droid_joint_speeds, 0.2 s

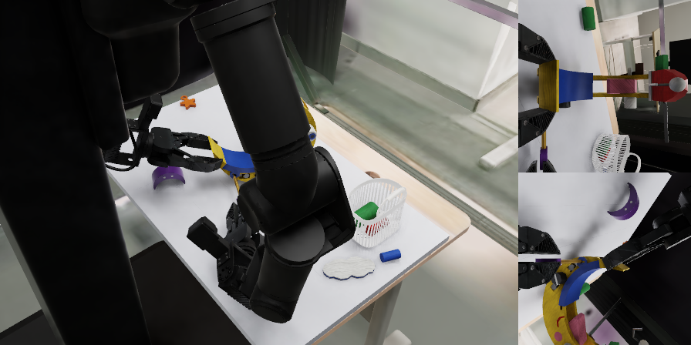R joints -5 -31 82 -47 36 -38 -55, 149 -55 49, 54 82 -19, 69 -30 66, 11. L joints 0 39 -91 -77 19 -41 52, 178 80 88, 85 -38 -36, -41 -91 0, 61. Camera -320 -720 898, 45 58 -68, 79 -61 0

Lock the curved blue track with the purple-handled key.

[0.00, 0.03, 0.01, 0.05, 0.01, -0.01, -0.02, 1.00, 0.00, 0.00, 0.00, 0.00, 0.00, 0.00, 0.00, 0.81]
